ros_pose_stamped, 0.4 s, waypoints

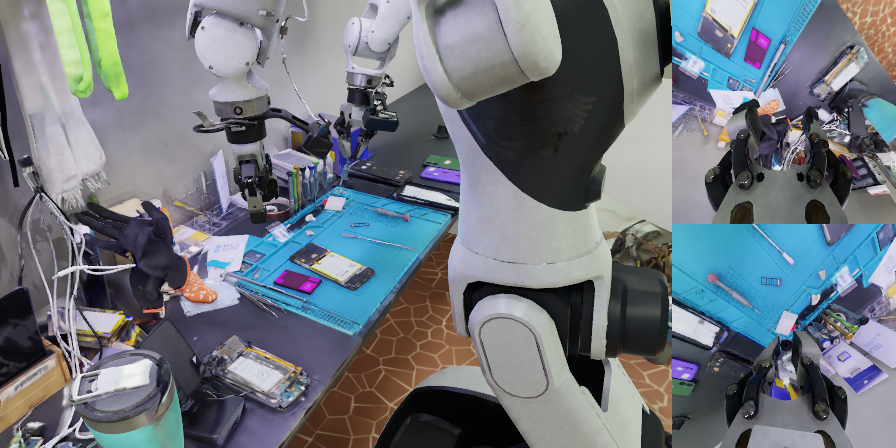R 350 -115 138, 1 29 -96, 70 68 21, 16. L 305 261 194, -8 -4 -100, -57 82 1, 55. Camera -136 791 549, 44 -75 -49, -87 -50 0
right_pose: {position: {x: 0.3500, y: -0.1152, z: 0.1385}, orientation: {x: -0.375, y: -0.916, z: -0.135, w: 0.050}}
right_gripper: {position: 0.0158}
left_pose: {position: {x: 0.3051, y: 0.2613, z: 0.1944}, orientation: {x: 0.300, y: -0.953, z: 0.010, w: 0.044}}
left_gripper: {position: 0.0551}

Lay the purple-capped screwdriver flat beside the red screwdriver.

right_pose: {position: {x: 0.3070, y: -0.1078, z: 0.1159}, orientation: {x: -0.185, y: -0.979, z: -0.064, w: -0.061}}
right_gripper: {position: 0.0000}
left_pose: {position: {x: 0.3050, y: 0.2613, z: 0.1943}, orientation: {x: 0.300, y: -0.953, z: 0.010, w: 0.044}}
left_gripper: {position: 0.0559}
